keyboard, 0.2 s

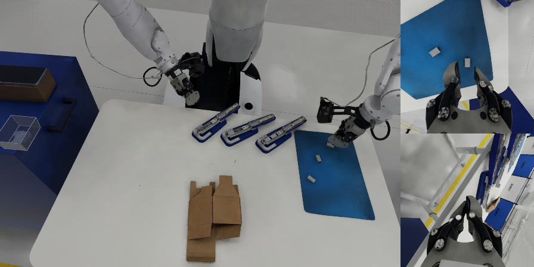R -7 699 654, 57 63 -52, 47 -78 -42, 0. L 471 685 484, -19 98 9, 44 0 90, 27. Camera 729, 2 81 59, 100 -3 0

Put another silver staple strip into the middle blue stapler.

L> f1 w1
